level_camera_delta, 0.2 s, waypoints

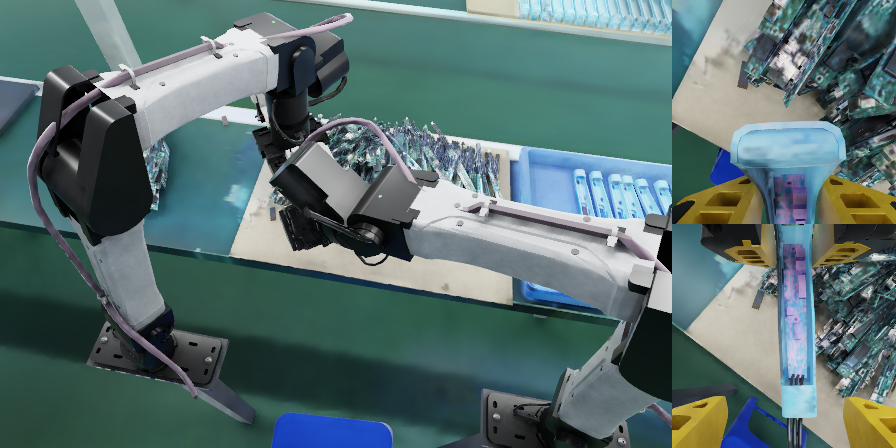R -29 548 344, -27 78 56, 90 1 43, 59. L -70 569 445, -2 100 4, 91 0 42, 25. Camera 718, 0 86 51, 100 0 0

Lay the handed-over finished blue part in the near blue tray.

R498524511497501497501 L499501500500500500483
